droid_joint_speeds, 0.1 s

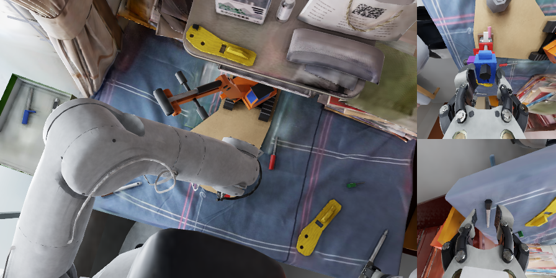R joints 27 -55 -126 -112 -118 17 21, 147 -495 42, 6 -1 -100, 29 96 1, 40. L joints -40 -99 45 -101 156 8 39, 298 -19 193, 0 1 -100, 100 -5 0, 41. Camera 218 8 1192, 16 4 -99, 27 -96 0

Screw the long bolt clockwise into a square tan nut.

[0.00, 0.00, 0.00, 0.00, 0.00, 0.00, 0.00, 0.67, 0.00, 0.00, 0.00, 0.00, 0.00, 0.00, 0.00, 0.53]
